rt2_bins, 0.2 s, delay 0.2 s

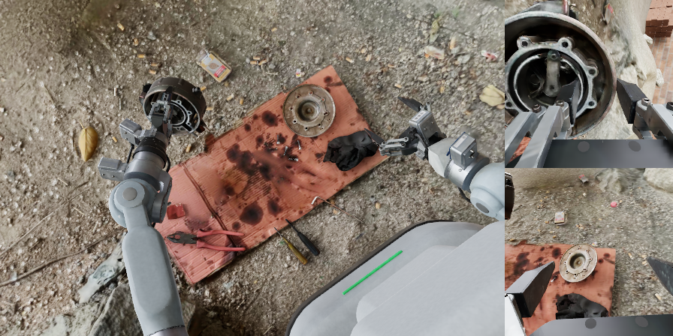R 308 -220 255, 82 10 -56, 12 -99 1, 101. L 620 135 220, 62 -60 -51, 37 -35 86, 40. Camera 281 149 1283, 9 -7 -99, -58 -81 0

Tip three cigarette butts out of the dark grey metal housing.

0 128 128 128 128 128 128 0 116 124 122 133 133 115 255
